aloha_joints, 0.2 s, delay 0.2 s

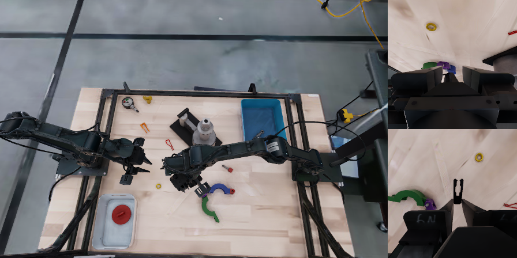R joints 9 139 127 -68 -4 -31, -79 45 78, -9 15 -98, 78 63 3, 15. L joints -7 46 23 -22 1 0, -44 207 113, -13 -69 -72, 99 -17 -1, 27. Camera -297 23 1031, 42 1 -91, 3 -100 1
[-0.125, 0.809, 0.407, -0.392, 0.026, 0.007, 0.34, 0.162, 2.427, 2.212, -1.190, -0.068, -0.536, 0.19]

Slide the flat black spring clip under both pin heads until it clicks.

[-0.125, 0.809, 0.407, -0.392, 0.026, 0.007, 0.34, 0.289, 2.343, 1.963, -1.314, 0.123, -0.739, 0.00]
